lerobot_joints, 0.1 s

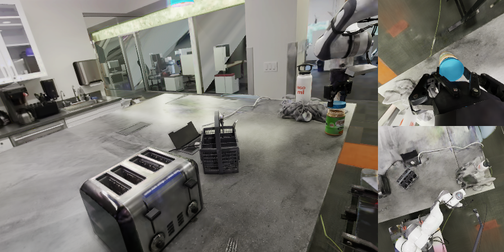R joints -50 29 -12 -102 7 131 -35, 318 -573 150, -1 1 -100, 53 85 0, 72. Camera 228 579 504, 62 -70 -36, -77 -62 -14
{"j1.pos": -50.4, "j2.pos": 29.3, "j3.pos": -11.8, "j4.pos": -101.8, "j5.pos": 6.9, "j6.pos": 131.0, "j7.pos": -34.8, "grip.pos": 82}

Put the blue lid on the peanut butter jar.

{"j1.pos": -50.7, "j2.pos": 29.4, "j3.pos": -11.6, "j4.pos": -103.3, "j5.pos": 7.4, "j6.pos": 133.2, "j7.pos": -35.7, "grip.pos": 36}
